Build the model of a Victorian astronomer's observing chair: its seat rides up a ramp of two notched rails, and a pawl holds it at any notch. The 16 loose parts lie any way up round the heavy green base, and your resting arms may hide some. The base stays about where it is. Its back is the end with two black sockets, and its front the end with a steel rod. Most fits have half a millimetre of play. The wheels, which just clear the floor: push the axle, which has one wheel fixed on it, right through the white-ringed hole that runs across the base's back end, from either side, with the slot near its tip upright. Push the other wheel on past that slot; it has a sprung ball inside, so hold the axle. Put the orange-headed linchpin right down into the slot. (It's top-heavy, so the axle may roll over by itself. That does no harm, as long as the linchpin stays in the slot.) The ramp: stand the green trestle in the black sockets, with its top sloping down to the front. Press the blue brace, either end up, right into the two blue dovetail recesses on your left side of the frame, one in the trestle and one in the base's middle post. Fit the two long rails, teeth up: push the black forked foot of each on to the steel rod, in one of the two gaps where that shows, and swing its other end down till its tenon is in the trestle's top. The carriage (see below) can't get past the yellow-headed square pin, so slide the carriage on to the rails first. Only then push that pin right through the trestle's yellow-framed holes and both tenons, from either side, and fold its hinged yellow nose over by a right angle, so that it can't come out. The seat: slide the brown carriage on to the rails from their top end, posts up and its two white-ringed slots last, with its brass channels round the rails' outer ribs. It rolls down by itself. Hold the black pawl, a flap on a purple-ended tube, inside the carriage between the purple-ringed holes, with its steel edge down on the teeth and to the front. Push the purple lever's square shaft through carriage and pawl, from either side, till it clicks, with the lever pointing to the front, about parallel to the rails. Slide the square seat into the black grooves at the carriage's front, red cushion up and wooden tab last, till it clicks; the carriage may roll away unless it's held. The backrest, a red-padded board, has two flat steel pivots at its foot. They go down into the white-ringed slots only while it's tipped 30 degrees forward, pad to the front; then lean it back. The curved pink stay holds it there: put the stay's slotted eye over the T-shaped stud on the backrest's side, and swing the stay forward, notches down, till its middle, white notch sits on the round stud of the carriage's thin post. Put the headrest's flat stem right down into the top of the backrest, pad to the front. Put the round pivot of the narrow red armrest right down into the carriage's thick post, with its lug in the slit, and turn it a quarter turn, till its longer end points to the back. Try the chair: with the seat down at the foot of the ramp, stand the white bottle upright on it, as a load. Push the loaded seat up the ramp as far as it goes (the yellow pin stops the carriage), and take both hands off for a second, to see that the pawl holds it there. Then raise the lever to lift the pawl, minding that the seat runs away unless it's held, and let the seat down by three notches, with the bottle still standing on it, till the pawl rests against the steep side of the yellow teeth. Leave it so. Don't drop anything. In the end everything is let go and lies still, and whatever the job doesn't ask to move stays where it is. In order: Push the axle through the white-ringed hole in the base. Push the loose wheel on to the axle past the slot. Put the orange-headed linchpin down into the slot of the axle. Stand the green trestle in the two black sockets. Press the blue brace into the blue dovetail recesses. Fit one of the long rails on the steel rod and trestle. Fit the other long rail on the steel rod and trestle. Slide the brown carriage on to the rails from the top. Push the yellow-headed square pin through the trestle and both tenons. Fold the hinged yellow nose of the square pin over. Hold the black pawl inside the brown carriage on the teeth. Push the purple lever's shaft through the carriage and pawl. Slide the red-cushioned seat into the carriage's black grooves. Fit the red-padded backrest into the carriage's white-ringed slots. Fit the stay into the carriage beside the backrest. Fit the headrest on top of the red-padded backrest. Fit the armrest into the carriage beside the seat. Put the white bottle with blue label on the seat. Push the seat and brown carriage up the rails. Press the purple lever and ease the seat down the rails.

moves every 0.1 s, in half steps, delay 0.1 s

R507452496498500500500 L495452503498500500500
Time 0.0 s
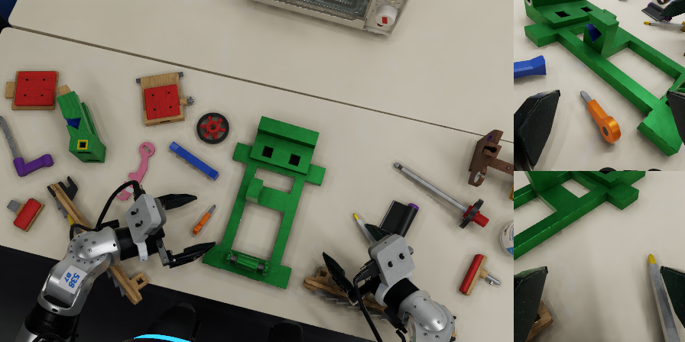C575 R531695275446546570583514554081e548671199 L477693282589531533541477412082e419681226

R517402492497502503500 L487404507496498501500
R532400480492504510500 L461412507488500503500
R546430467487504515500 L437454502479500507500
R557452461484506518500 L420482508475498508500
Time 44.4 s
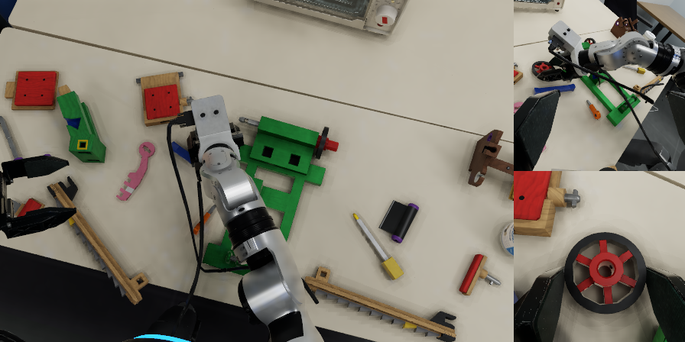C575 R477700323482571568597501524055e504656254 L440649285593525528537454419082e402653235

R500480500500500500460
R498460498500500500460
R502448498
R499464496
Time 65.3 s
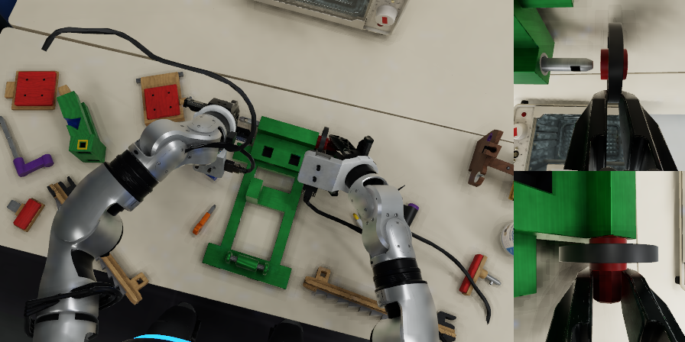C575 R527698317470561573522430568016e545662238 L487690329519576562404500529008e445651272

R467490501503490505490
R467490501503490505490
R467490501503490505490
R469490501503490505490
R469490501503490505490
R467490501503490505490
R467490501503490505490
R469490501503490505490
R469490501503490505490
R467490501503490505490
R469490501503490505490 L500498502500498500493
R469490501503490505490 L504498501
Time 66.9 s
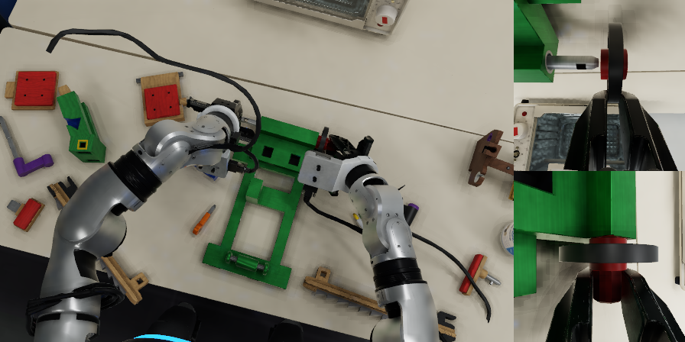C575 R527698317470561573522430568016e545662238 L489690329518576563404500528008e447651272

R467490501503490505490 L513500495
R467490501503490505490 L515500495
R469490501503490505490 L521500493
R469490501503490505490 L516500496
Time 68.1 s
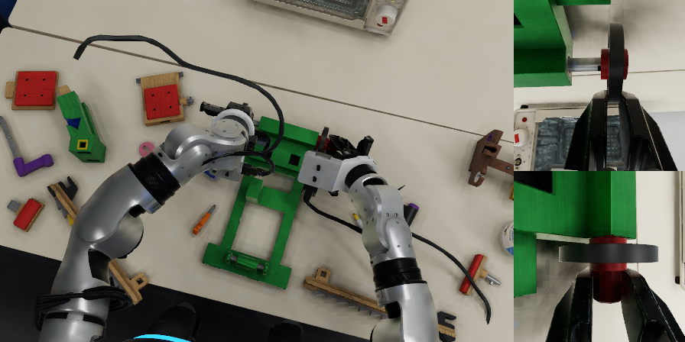C575 R527698317470561573522430568016e545662238 L492690328511576564403494524008e452651272

R467490501503490505490 L551496480496514484493
R467490501503490505490 L553496480496514484493
R467490501503490505490 L556494477496514482493
R469490501503490505490 L560494474496516480493
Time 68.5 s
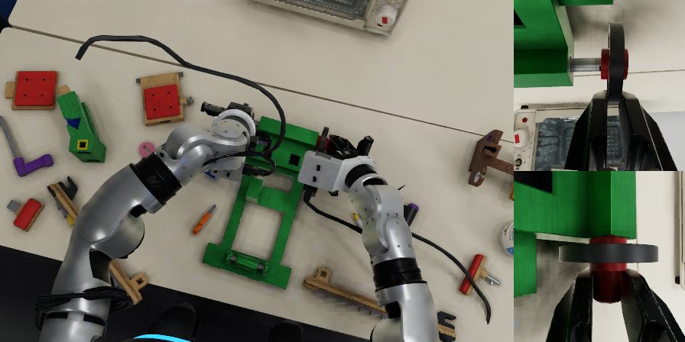C575 R527698317470561573522430568016e545662238 L493690328511576563403494524008e452651272

R469490501503490505490 L566492473496518480493
R467490501503490505490 L569492470495518479493
R467490501503490505490 L567492471496518480493
R468490503503492505490 L561492472496516480493
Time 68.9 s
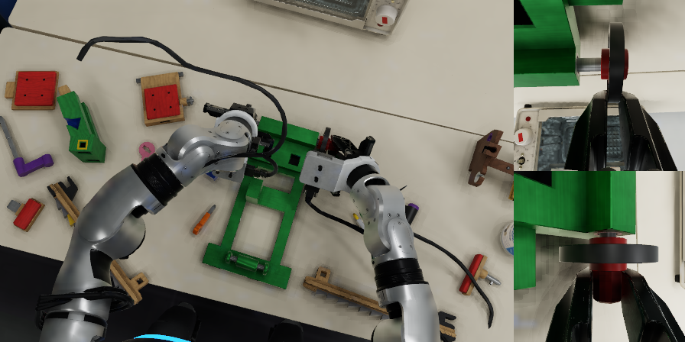C575 R527698317470561573522430568017e545662238 L494690327513576563403495525008e453651272

R468490503504492507490 L561492472496518480493
R468490503504490507490 L561492472496518482493
R466488502506490507490 L559492472494518483493
R466488502506490507490 L560492474494516483493
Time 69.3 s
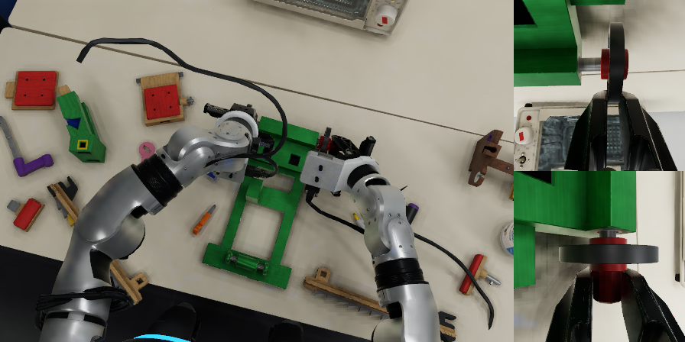C575 R528698317470562573522430568017e545662238 L494690327513576564403496525008e452651272

R466488504506490507490 L559494472494516483493
R466488502504490507490 L557492473494516483493
R466488502503490505490 L557492473496518482493
R466488502503492505490 L557492473496518482493
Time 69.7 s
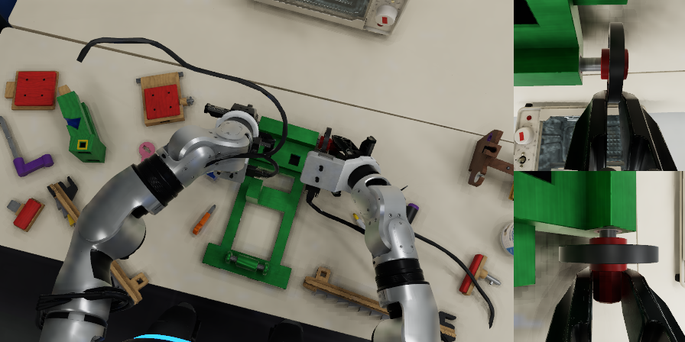C575 R528698317470562573522430568017e545662238 L494690327513576563403496525008e453651272

R466490502504492507490 L558492475496516482493
R464488504506490507490 L552492476495514485493
R468488503506490507490 L535494484496510491493
R468488503505490505490 L535494482496510491493
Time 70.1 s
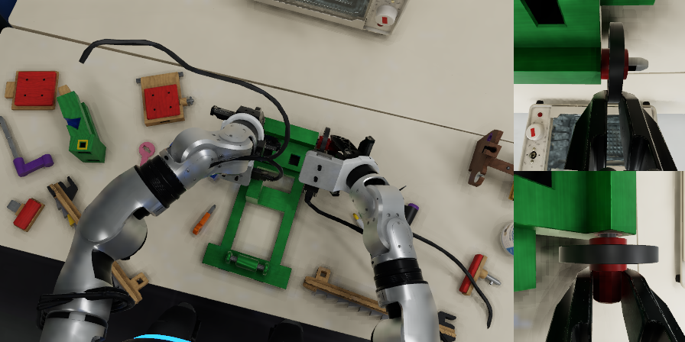C575 R527698317470561573522430568017e545662238 L498690326518576562404500528008e453651272

R467490501503490505490 L535494482498512490493
R469490501503490505490 L535494482498512490493
R469490501503490505490 L535494482498512490493
R467490501503490505490 L535494482496510491493
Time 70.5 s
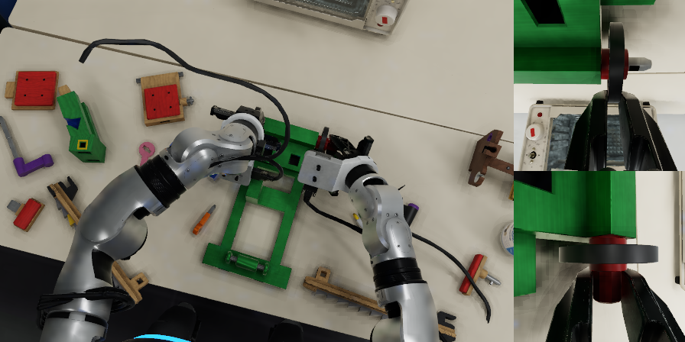C575 R527698317470561573522430568016e545662238 L498690326518576562404500528008e453651272

R467490501503490505490 L535494482496510491493
R469490501503490505490 L520494489497506497493
R467490501503490505490 L511496493500502500493
R467490501503490505490 L503498497501500504493
R469490501503490505490 L512496491500504500493
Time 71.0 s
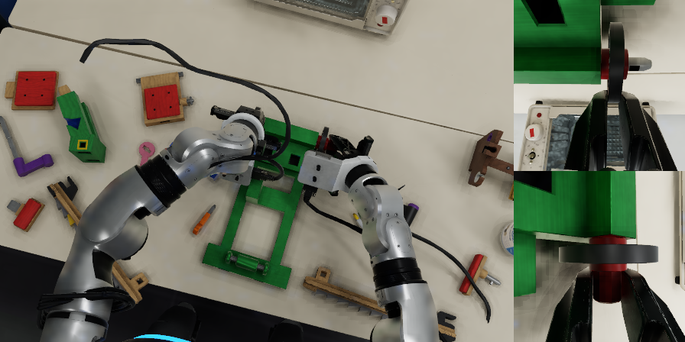C575 R527698317470561573522430568016e545662238 L497690326517576563404499527008e453651272

R469490501503490505490 L520496487497508497493
R469490501503490505490 L525494484497510495493
R469490501503490505490 L531494483496510493493
R469490501503490505490 L536494479496512493493
R471490500503492505490 L538492479496512491493
R474490502503492505490 L536492479496512491493
R474490502503492505490 L536492479496512491493
R476490501503492505490 L536492479496512491493
R476490501503492505490 L536492479496512491493
R476490501503492505490 L536492479496512491493
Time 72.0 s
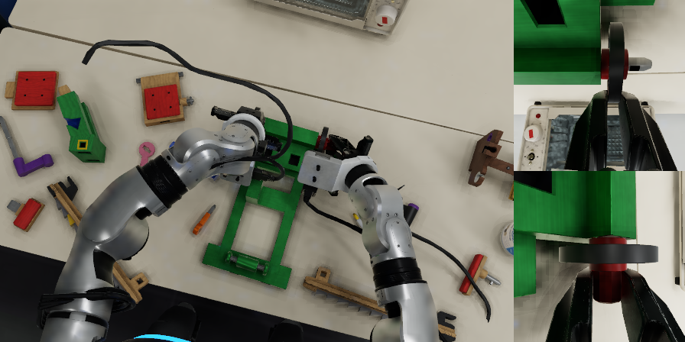C575 R526698317469561573522430568016e545662238 L497690326516576563404499527008e454651272

R476490501503492505490 L536492479496512491493
R476490501503492505490 L536492479496512491493
R476490501503494505490 L536492479496512491493
R476490501503494503490 L528494486497510495493
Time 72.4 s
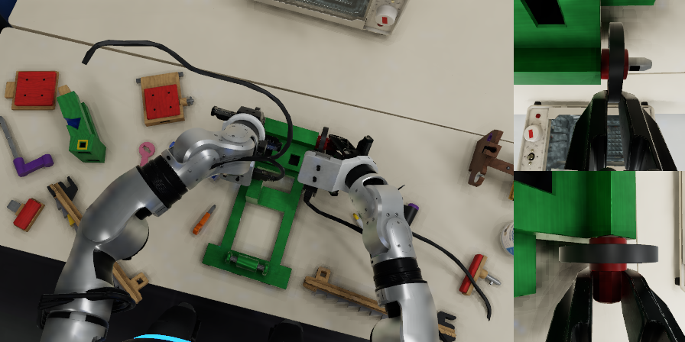C575 R526698317469561573522430568016e545662238 L497690326516576563404499527008e454651272

R476490501503494503490 L520494489499508496493
R476490501503492505490 L515496493499506496493
R476490501503492505490 L511496493500504498493
R476490501503492505490 L509498496500502498493
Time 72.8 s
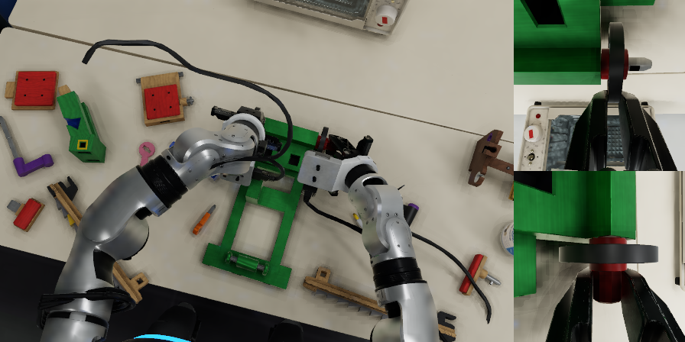C575 R526698317469561573522430568016e545662238 L497690326516576563404499527008e454651272

R476490501503494505490 L504498499500500500493
R476490501503494505490 L500498500
R476490501503494505490 L498500500500500502493
R476490501503492505490 L500500500500500500514
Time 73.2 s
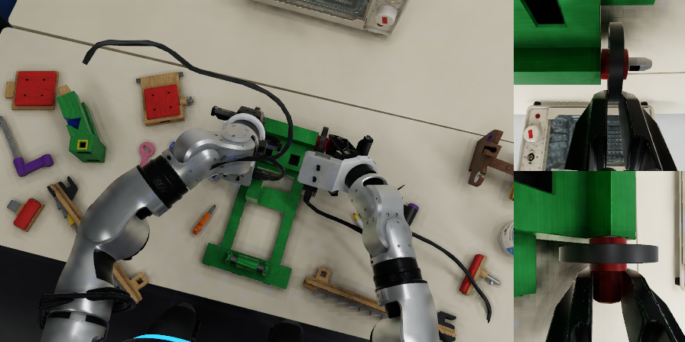C575 R526698317469561573522430568016e545662238 L497690326516576563404499527008e454651272

R476490501503492505490 L500500500500500500512
R476490501503492505490 L500498500500500500508
R476490501503494505490
R476490501503494505490
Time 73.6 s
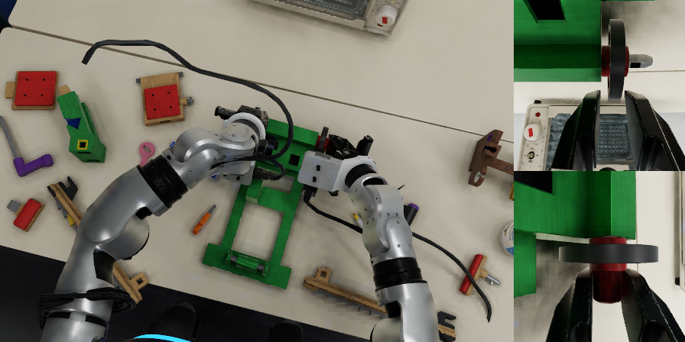C575 R526698317469561573522430568016e545662238 L498690326516576563404499527018e454651272

R476490501503494505490 L500504498
R476490501503492505490 L500504498
R476490501503492505490 L500504498
R476490501503492505490
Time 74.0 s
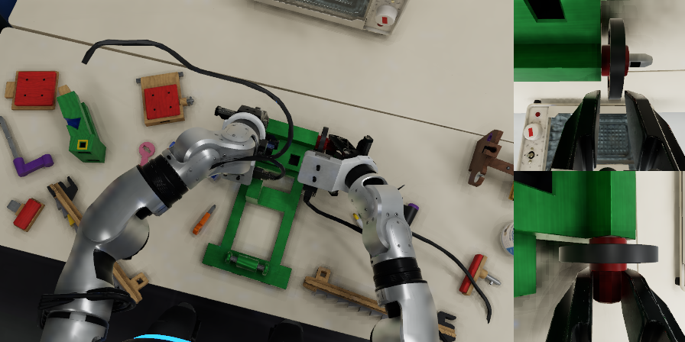C575 R526698317469561573522430568016e545662238 L498690326516576563404499527018e454651272

R476490501503494505490
R476490501503494505490
R476490501503494505490
R478490501503494503490
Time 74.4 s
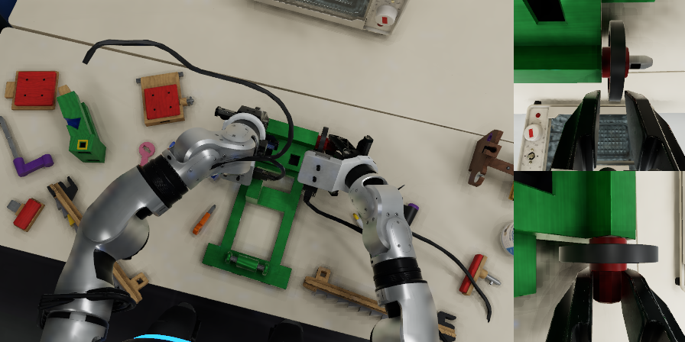C575 R526698317469561573522430568016e545662238 L498690326516576563404499527018e454651272

R478490501503494503490
R484492502503496503490
R490494500
R496496499502498502490
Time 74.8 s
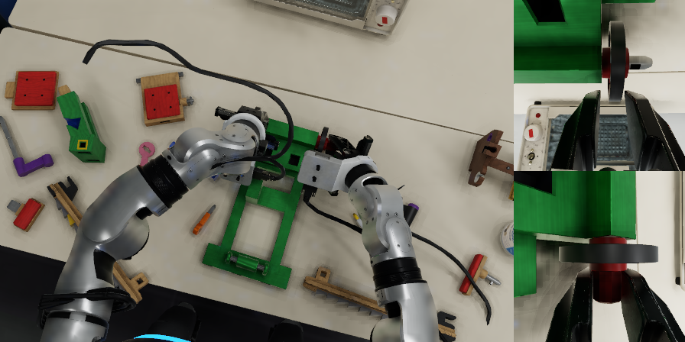C575 R526698317470561573522430568016e545662238 L498690326516576563404499527018e454651272

R498498500502500500490
R500500500
R504502499500502500490
hold
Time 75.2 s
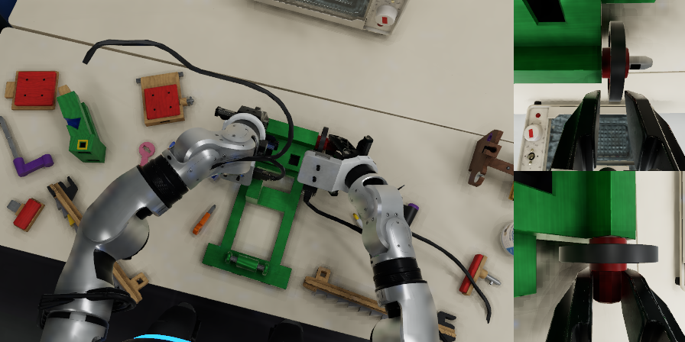C575 R526698317469561573522430568016e545662238 L498690326516576563404499527018e454651272

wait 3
R504502499500502500514
R504502499498500498512
R504502499498500498508
R510504500
R510504500
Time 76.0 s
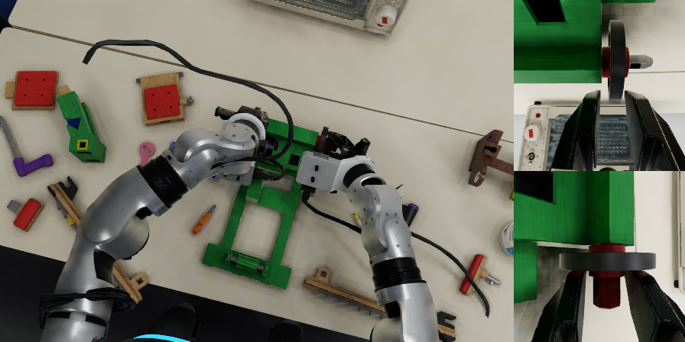C575 R525698317468560573521429568027e545662238 L498690326516576563404499527018e454651272

R510504500
R510504500
R510504500
R510504500
R510504500
R510504500
R510504498
R510504498
R508502500
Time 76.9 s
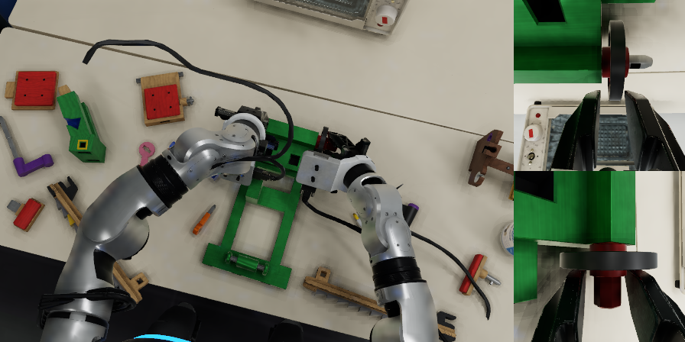C575 R526698317469561573521430568027e545662238 L498690326516576563404499527018e454651272

R508502498
R508502498
R508502498
R508502498
R508502498
R508502498
R508502498
R508502498
R508502498
R506502499
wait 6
R511480477 L501480469494502491500
R524460452 L503462440488504482500
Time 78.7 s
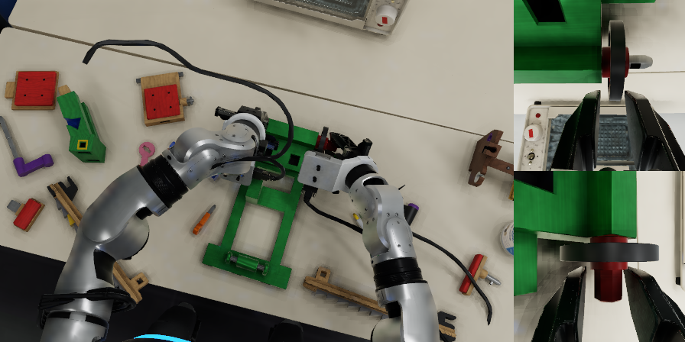C575 R528698315470562572521430569027e547661236 L497690325516577562403499526018e452652272

R534458451496510509500 L519466428483510469500
R531466466492518518500 L533480435479514462500
R540480477489524523540 L531492448478512458534
R549488479487526523540 L530494452478510458534
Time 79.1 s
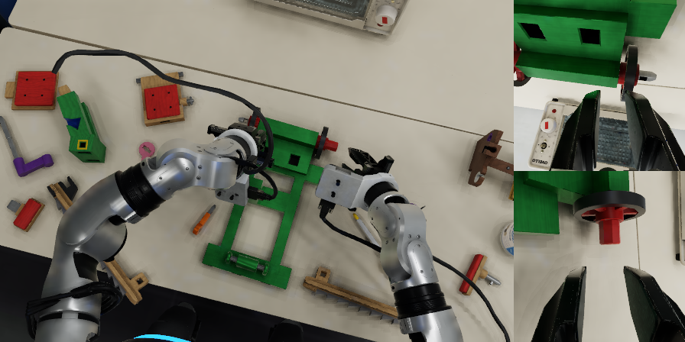C575 R535693307473564572531436570041e552659229 L499687314533579551406520529032e444655271

R548490477487524523540 L531490454478510458520
R548490475487524523522 L529486455478508458500
R545488473487524523509 L523482456478506456500
R543486472487524525500 L521478456478506456500
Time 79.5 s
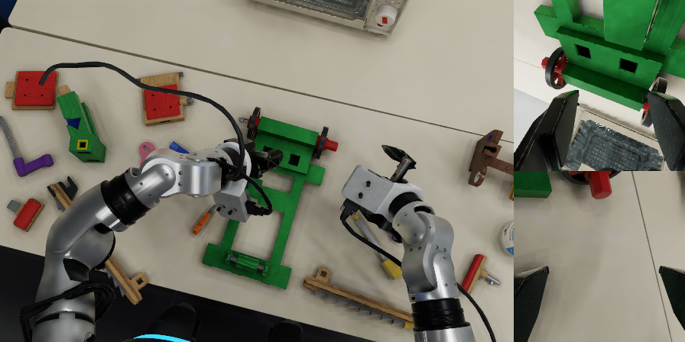C575 R544693302475568569549447569081e555657225 L503688306553575539415545528052e439660268

R540486468488524527500 L519472457480506455500
R538484467488522527500 L517468457480504455500
R533480466488522529500 L513462458480502455500
R531478464488520529500 L512458460480502455500
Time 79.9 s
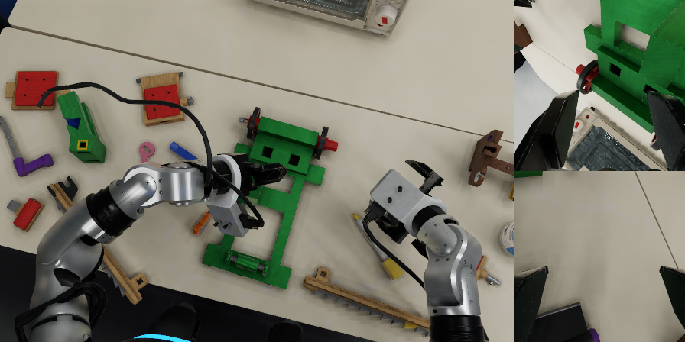C575 R551691296474570567565462565081e557655220 L505684299571565529430568521052e434665265

R528478461491520531500 L507456459478502456500
R526478461491518531500 L504454462478500456500
R524476460493518532500 L500452463478498456500
R524476460493518532500 L498450464480498457500
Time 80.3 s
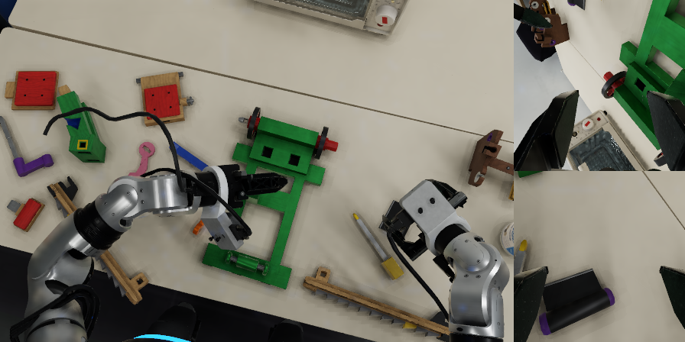C575 R555688289469570564578480560081e559653215 L505679292585549521449585510052e430669260

R524474460495518534500 L492448465478496458500
R520470461495516534500 L489446468478496458500
R519464459497516533500 L485446469476494458500
R517460459497516533500 L483448471477494460500
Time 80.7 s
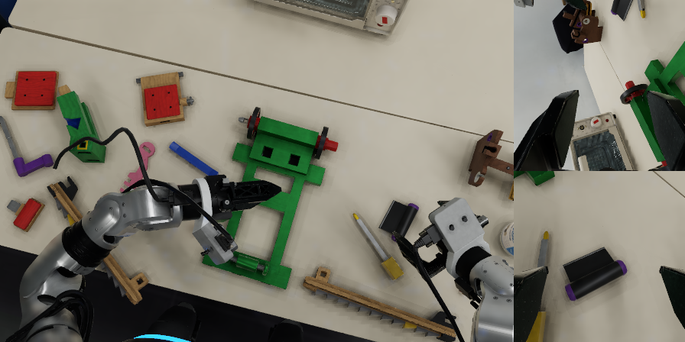C575 R558685280462567564585499552081e560650209 L503671287594530519470595495052e426673254

R514452460502514534500 L483452471475492461500
R512446460504512536500 L482456473475490463500
R509438459506510538500 L482464475471490463500
R507432459506508538500 L483470477470490466500
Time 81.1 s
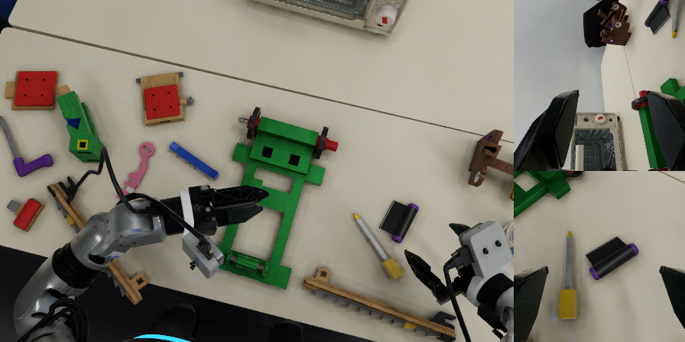C575 R560678272453559566587518546081e560647203 L500665283597513522492597478052e424677246

R503424458508506535500 L485478479468490468500
R499418457510504535500 L485484481467490471500
R498438474509504523500e495496479 L491490488479494480500
R495436477511500522500e496498482 L489494488480494482500
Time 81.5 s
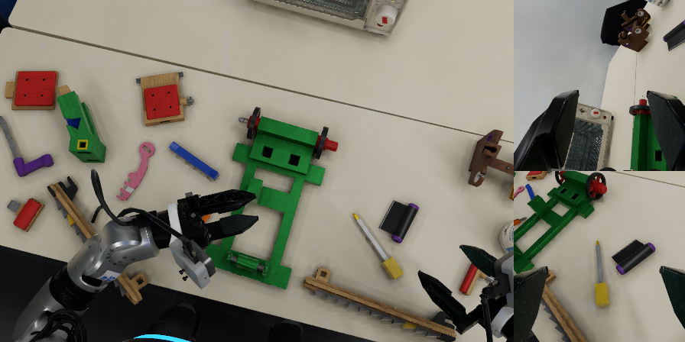C575 R560667264444547569583534544081e559644197 L498663281596502527510591461052e423680239

R493434469512498524500 L487498489475492481500
R495444468509500521500 L489498488478494482500
R491436469511498522500 L490498490478492484500
R486430464511494522500 L488502490474492483500
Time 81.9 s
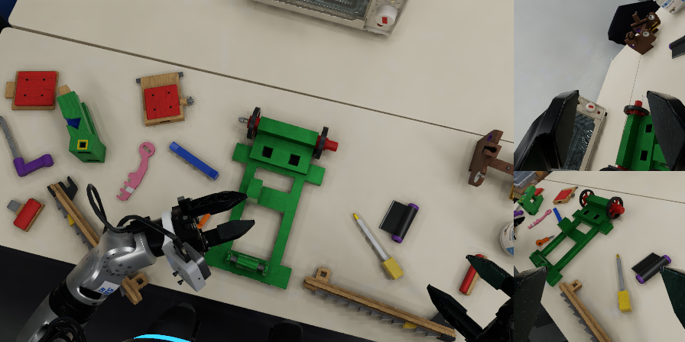C575 R558658260438536570578541548081e558643194 L496663280595497532520585450052e423682234

R489438468511494520500 L490504490476492485500
R491454477509496514500 L486506493474490483500
R495468485507498511500 L482508492469486480500
R498482490502500508500 L478514493463482480500
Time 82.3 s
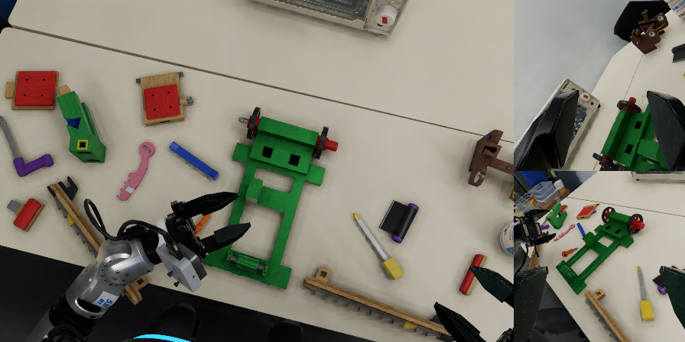C575 R556649255433527569572545553081e558642192 L493665280591494541532573439052e424683228

R501490494 L478514493463482482500
R503496495e498486492 L476518493464480484500
R503498497e498484492 L475520491464480484500
R504496499 L474524492464478486500
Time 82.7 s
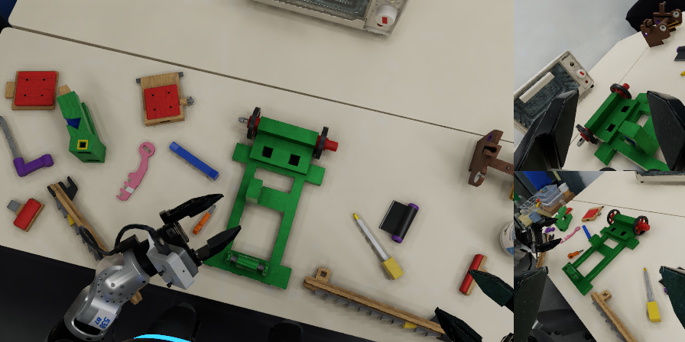C575 R555649254432526568571547553081e557641191 L488669281584496554547554430052e425684220

R504494501 L474526492464478488500
R506498501 L473530488462478488500
R506498501 L472532486463478490500
R506500501 L472534484463478492500
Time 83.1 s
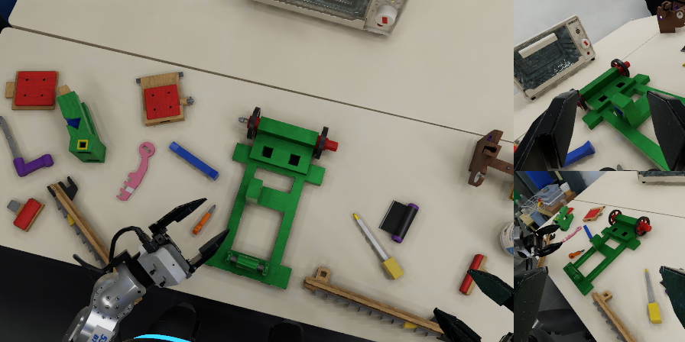C575 R555648255431525568571546554081e557640191 L482675280575505566561534428052e426683211

R506500499 L471534482464478494500
R506500499 L470536478462476494500
R506500499 L470538474462476494500
R506500499 L471538472464478496500
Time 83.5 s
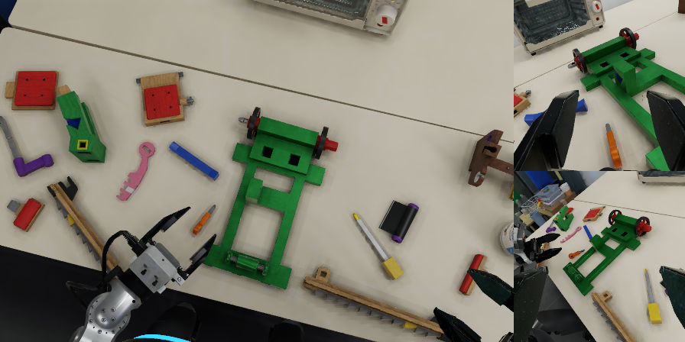C575 R555648255431526568571546554081e557640191 L476682278564519574572517433052e428681204

R506500499e499486494 L475534471467480497500
R506498501e499486494 L482528475477486497500
R504496501 L494508481485492499500
R504494501 L498504480485494499500e382446566
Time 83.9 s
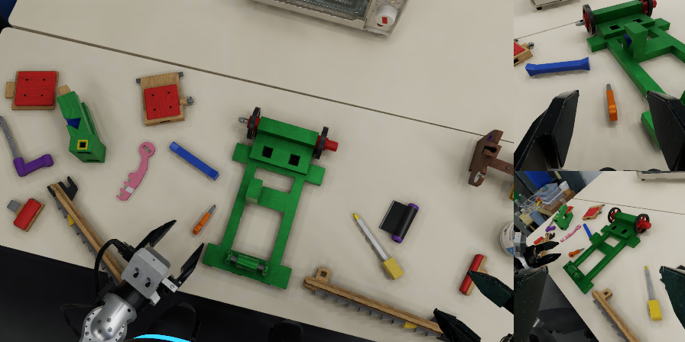C575 R555648254432526568571547553081e557638191 L471688276556529577579508439052e424676203

R504496501 L495506479484494500500e353426601
R504498501 L497516468474494494500e401432578
R504498499 L493510477476482485500
R504498499 L495510477484490493500
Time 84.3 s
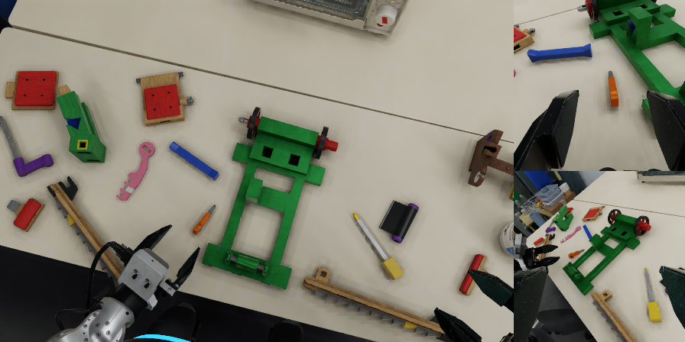C575 R555648254432526568571547553081e557638191 L469690274552537577581506442052e409669213

R504498499 L497508478487492495500
R504498499 L498506480489494496500
R504498499 L500506480489498496500
L502502483491498496500
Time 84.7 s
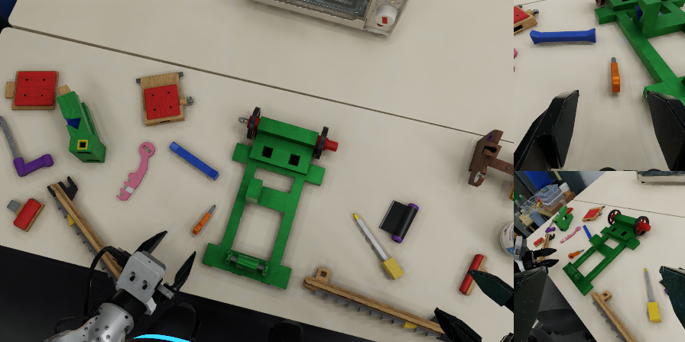C575 R555648254432526568571546553081e557638191 L468692273549541577584503445052e407666216

L503500485493500495500
Re499490496 L505500485495500495500
Re499490496 L503498487495500495500
R502498502 L504500489
